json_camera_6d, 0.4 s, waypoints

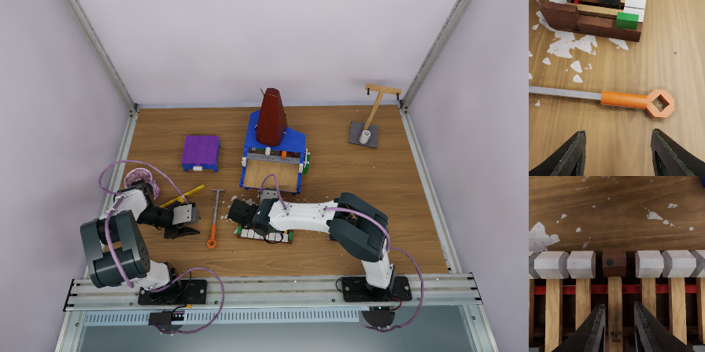R 11 134 995, 7 1 100, 99 10 -7, 19. L -218 156 951, 72 30 63, 7 87 -49, 43. Camera 968, -1 -50 -87
{"right": {"position": [0.011, 0.134, 0.995], "rotation": [0.097, -0.995, 0.003, 0.993, 0.096, -0.074], "gripper": 0.019}, "left": {"position": [-0.218, 0.156, 0.951], "rotation": [0.694, -0.398, -0.599, 0.072, 0.867, -0.493], "gripper": 0.043}}

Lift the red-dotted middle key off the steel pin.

{"right": {"position": [0.008, 0.137, 1.004], "rotation": [0.103, -0.995, 0.000, 0.992, 0.102, -0.069], "gripper": 0.018}, "left": {"position": [-0.218, 0.156, 0.951], "rotation": [0.694, -0.400, -0.598, 0.073, 0.866, -0.494], "gripper": 0.044}}
